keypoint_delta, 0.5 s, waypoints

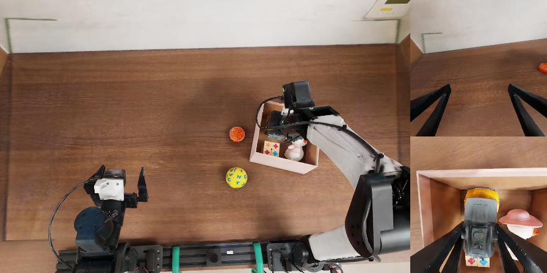R 233 719 311, -2 94 34, 97 10 -21, 50. L -220 636 150, 0 30 95, 99 10 -3, 99. Camera 794, 0 93 36, 100 0 0

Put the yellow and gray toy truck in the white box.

R498516500517504491482500498 L500500500
